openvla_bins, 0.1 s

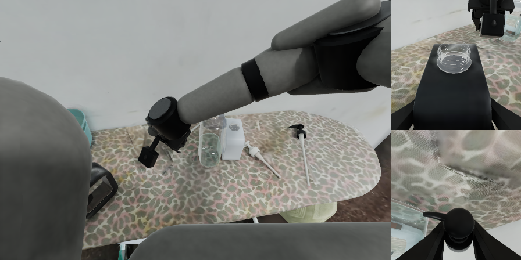R -50 35 592, 23 39 89, -79 -47 40, 29. L -264 146 444, 51 -44 74, 85 39 -35, 50. Base. Camera 509, 0 -70 -72

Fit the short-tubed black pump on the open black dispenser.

126 126 124 126 126 131 0 128 128 128 128 128 128 114 128 128 128
